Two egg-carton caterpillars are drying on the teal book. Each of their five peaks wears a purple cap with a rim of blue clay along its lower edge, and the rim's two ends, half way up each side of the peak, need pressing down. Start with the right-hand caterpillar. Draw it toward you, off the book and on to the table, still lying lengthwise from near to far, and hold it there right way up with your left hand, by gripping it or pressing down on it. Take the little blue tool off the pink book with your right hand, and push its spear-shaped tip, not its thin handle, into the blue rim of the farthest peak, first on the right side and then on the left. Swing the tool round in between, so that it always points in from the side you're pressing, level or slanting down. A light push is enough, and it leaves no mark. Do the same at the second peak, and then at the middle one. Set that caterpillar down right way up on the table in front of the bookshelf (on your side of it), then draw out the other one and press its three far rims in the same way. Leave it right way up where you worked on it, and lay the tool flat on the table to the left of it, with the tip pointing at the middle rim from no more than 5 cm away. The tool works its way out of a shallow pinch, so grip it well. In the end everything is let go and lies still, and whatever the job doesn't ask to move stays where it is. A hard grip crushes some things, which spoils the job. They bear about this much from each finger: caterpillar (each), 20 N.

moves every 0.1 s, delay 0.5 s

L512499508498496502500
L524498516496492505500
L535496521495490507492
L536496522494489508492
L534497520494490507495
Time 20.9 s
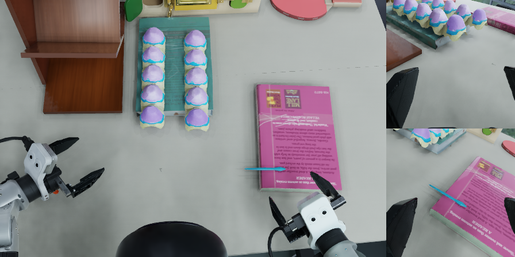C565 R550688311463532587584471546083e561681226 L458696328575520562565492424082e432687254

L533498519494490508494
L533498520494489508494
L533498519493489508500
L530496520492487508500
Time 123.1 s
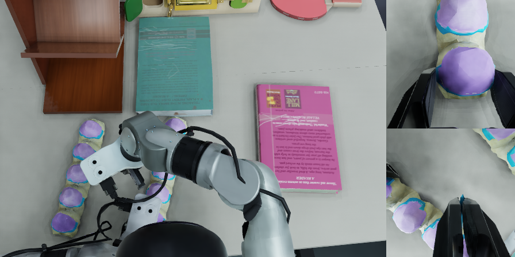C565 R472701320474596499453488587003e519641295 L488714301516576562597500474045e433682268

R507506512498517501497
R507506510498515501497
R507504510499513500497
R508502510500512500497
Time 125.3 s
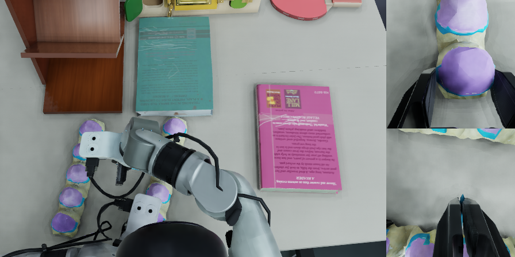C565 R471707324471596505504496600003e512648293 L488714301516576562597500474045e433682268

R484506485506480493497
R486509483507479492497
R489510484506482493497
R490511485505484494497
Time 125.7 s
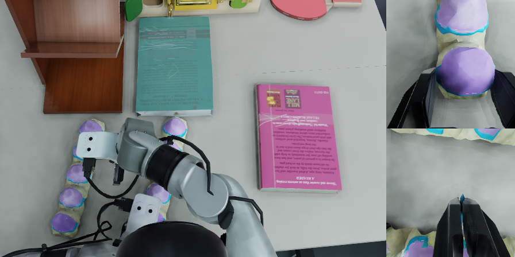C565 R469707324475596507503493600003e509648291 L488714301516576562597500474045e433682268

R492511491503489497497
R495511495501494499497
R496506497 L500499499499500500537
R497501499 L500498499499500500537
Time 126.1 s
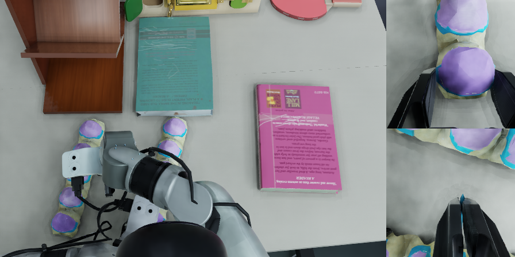C565 R465710319482598509481487597003e505649289 L488714301516576562597500474045e433682268

R497499498500498500514 L498498500500499501525
R496500497500498500508 L497498502500499501507
R497500497 L497499503
R496499497 L498498503
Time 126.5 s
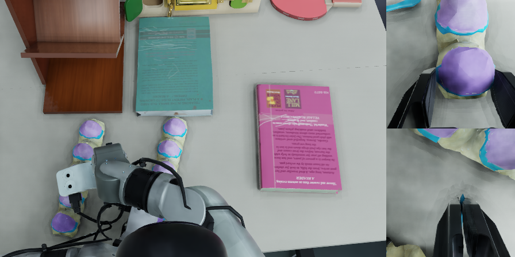C565 R464714317484598511473485595003e504651288 L489714300518577561596499473065e433682268

R497499497 L498498503
R498499498 L498498503
R498499499 L498498503
R499488499500499501509 L499490505503499500500
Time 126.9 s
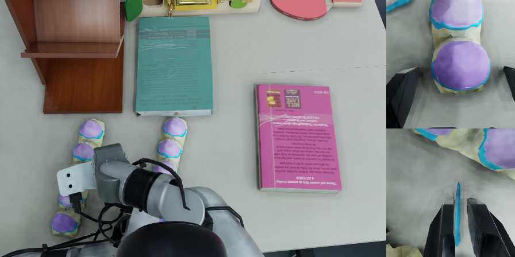C565 R464714317484598511472485595011e503651288 L488714299518578560596500472081e433682268

R499476499500500501509 L500481508504499499500
R497471508501501504521 L503471510506499498500
R494472517502503507517 L504467510506500497500
R504474523501505507517 L499469509507503497500
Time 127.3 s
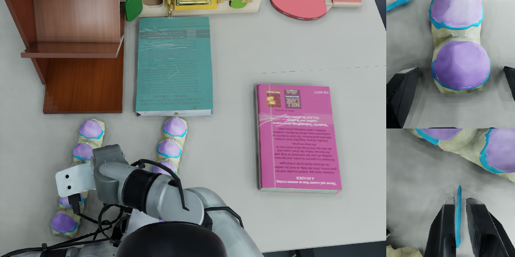C565 R464714317484598511472485595011e503650288 L488714299518578560596500472081e433681269

R516473527500506506509 L494471509507506496500
R527474519498505501505 L488477508507509497500
R524478505497500498500 L491481506507511496500
R521482497496498496500 L493485505506510496500
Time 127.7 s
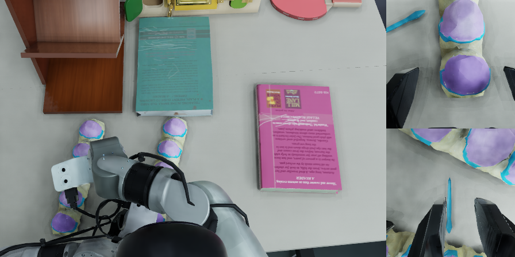C565 R462705320480597513472482594035e505645289 L487707302516576564596502474081e432678271

R516489496497498496500 L497488504505508496500
R512490499498498497500 L501490504504504497500
R511489502500498498500 L503493503503502498500
R510489503500498498500 L504494502503501498500
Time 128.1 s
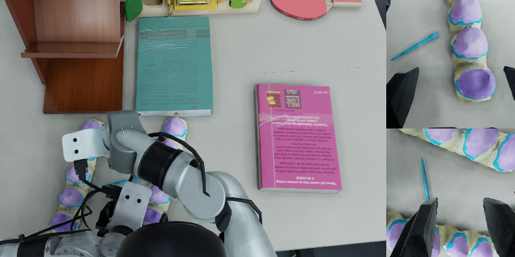C565 R469695327478597514478481596043e510641291 L482701304522572566594503466081e427672270

R508491502 L503494503503501498500
R506493501500498498500 L503494503503500498500e499496502
R507492503 L502494503503500499500
R506492503501498499500 L501497502
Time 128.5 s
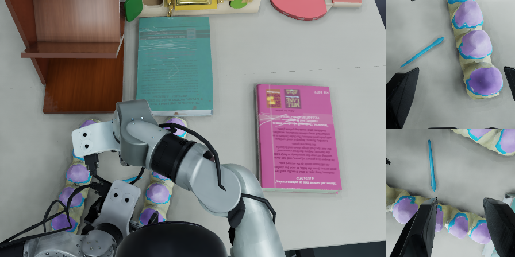C565 R474691327481598511476485596043e514637292 L480699304527570566592502461081e422667267

R506492503
R505495502
R503497501
R501498501
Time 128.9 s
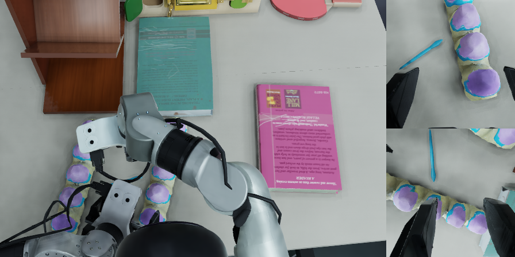C565 R477688328483598510473486595043e515635293 L481698305528568567592501460081e422666267

R501498501
R501498501
R501498501
hold
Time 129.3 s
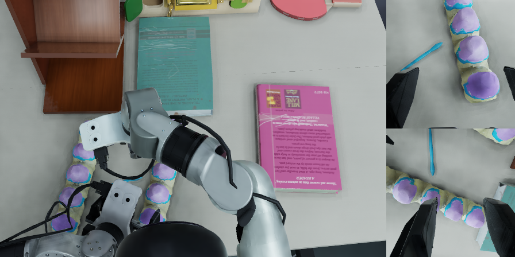C565 R478687328483598510472485595043e517634293 L481698305528568568592501460081e422666267

hold
hold
hold
hold
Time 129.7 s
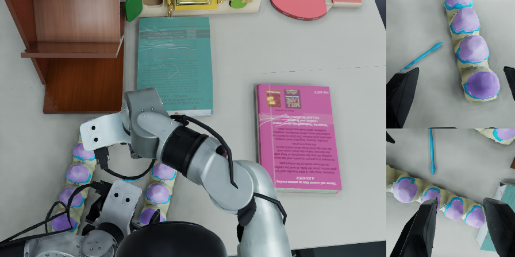C565 R478686328483598510472485595043e517634293 L481698305528568568592501460081e422666267

hold
hold
hold
hold
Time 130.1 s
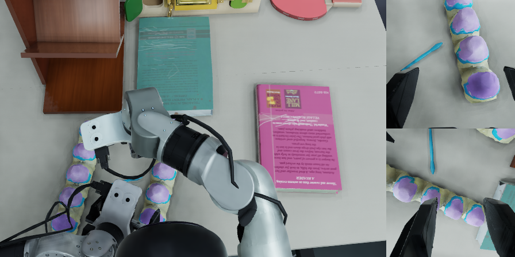C565 R479686328483598510472485595043e517633293 L481698305528568568592501460081e422666267

hold
hold
hold
hold
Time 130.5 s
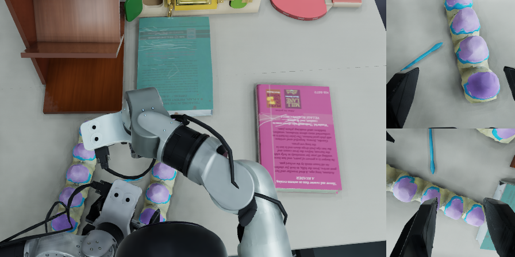C565 R479686328483598510472485595043e517633293 L481698305528568568592502460081e422666267

hold
hold
hold
hold
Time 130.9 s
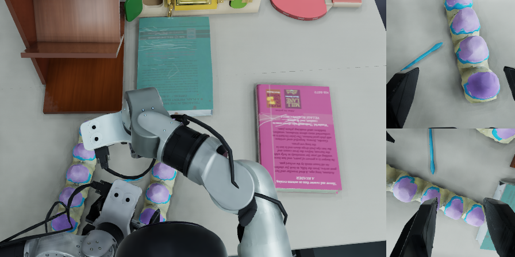C565 R479686328483598510472485595043e517633293 L481698305528568568592502460081e422666267

done
